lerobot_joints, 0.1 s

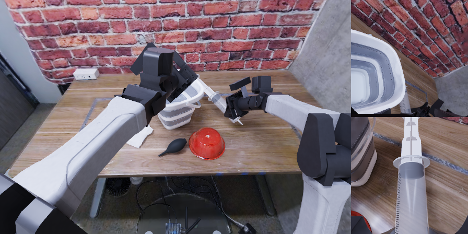R joints -2 124 97 -19 -27 -24, 549 -212 71, 64 43 -64, 54 -84 -3, 45. L joints -26 98 92 -12 -7 -54, 473 4 307, 91 -31 -29, 2 -66 75, 73. Camera 18 52 631, 68 -1 -73, -3 -100 -1
{"right_j1.pos": -2.4, "right_j2.pos": 124.2, "right_j3.pos": 97.1, "right_j4.pos": -19.0, "right_j5.pos": -27.1, "right_j6.pos": -23.6, "right_grip.pos": 61, "left_j1.pos": -25.9, "left_j2.pos": 97.6, "left_j3.pos": 92.3, "left_j4.pos": -11.7, "left_j5.pos": -6.9, "left_j6.pos": -53.7, "left_grip.pos": 99}

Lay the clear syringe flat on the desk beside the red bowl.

{"right_j1.pos": -2.3, "right_j2.pos": 127.3, "right_j3.pos": 97.8, "right_j4.pos": -22.7, "right_j5.pos": -29.4, "right_j6.pos": -26.6, "right_grip.pos": 43, "left_j1.pos": -25.8, "left_j2.pos": 98.9, "left_j3.pos": 91.4, "left_j4.pos": -14.6, "left_j5.pos": -7.9, "left_j6.pos": -54.1, "left_grip.pos": 100}
